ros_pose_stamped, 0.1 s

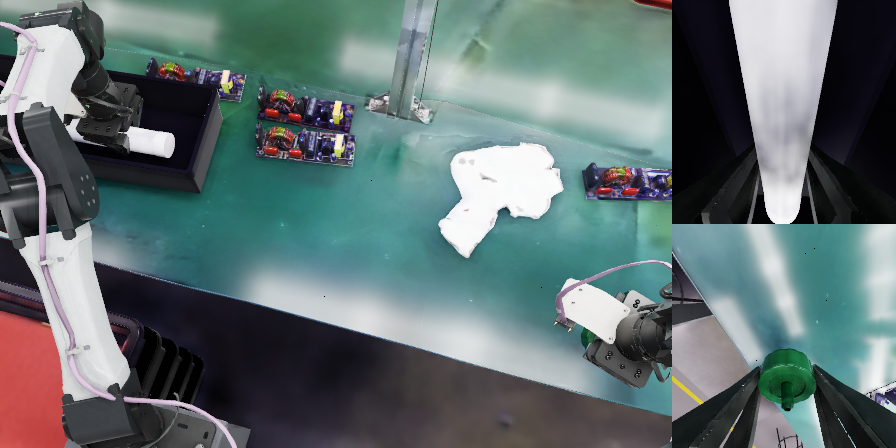R 277 -359 76, 15 1 -99, 94 -32 14, 47. L 429 439 28, -4 -3 -100, 100 6 -4, 41. Camera 62 -32 799, 37 10 -92, 26 -97 0
right_pose: {position: {x: 0.2769, y: -0.3590, z: 0.0759}, orientation: {x: 0.811, y: 0.580, z: 0.062, w: 0.041}}
right_gripper: {position: 0.0466}
left_pose: {position: {x: 0.4294, y: 0.4392, z: 0.0284}, orientation: {x: -0.684, y: -0.729, z: 0.021, w: 0.004}}
left_gripper: {position: 0.0413}

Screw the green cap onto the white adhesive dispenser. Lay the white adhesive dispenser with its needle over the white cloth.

right_pose: {position: {x: 0.2715, y: -0.3167, z: 0.1064}, orientation: {x: 0.768, y: 0.626, z: 0.125, w: 0.050}}
right_gripper: {position: 0.0014}
left_pose: {position: {x: 0.4338, y: 0.4408, z: 0.0691}, orientation: {x: -0.682, y: -0.732, z: -0.001, w: -0.012}}
left_gripper: {position: 0.0000}
